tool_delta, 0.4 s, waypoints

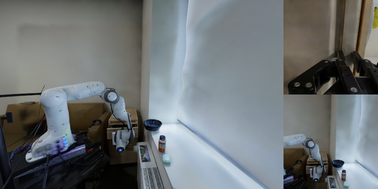R -222 583 1064, -14 -1 99, 0 -100 -1, 23. Camera 702, 0 13 99, 100 -2 0

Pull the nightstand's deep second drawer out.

R507503397501497500477
